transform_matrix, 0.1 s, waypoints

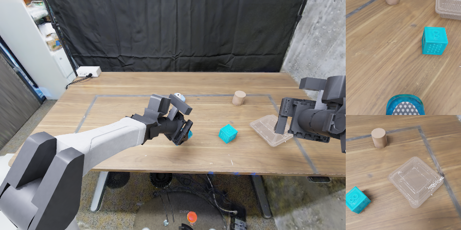R 328 -337 222, 72 -19 -67, -25 -97 1, 73. L 406 -8 97, 47 -64 -61, -79 -61 3, 48. Camera 12 11 625, 69 2 -72, 2 -100 -1
right matrix: 0.645 -0.255 0.721 0.328 -0.164 -0.967 -0.195 -0.337 0.746 0.007 -0.665 0.222; gripper: 0.073
left matrix: 0.393 -0.788 0.473 0.406 -0.463 -0.614 -0.639 -0.008 0.794 0.032 -0.606 0.097; gripper: 0.048

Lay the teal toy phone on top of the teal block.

right matrix: 0.645 -0.258 0.719 0.328 -0.167 -0.966 -0.197 -0.337 0.746 0.007 -0.666 0.222
left matrix: 0.352 -0.803 0.482 0.420 -0.435 -0.596 -0.675 -0.060 0.829 0.028 -0.559 0.115; gripper: 0.004
